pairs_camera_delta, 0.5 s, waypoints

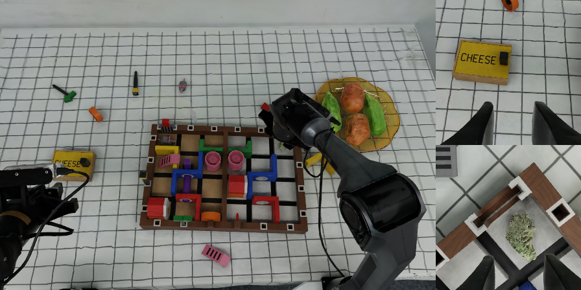R 169 -19 872, 14 25 96, 76 60 -26, 30. L -321 87 649, -6 -30 95, 100 -6 4, 24. Camera 866, 2 -42 -91

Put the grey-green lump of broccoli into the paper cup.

R: position x=+6 y=+1 z=+12 rotation rx=+1.0 ry=+1.2 rz=+0.9 grip=-1 | L: position x=+0 y=+0 z=+0 rotation rx=-0.6 ry=+0.2 rz=+0.2 grip=-1
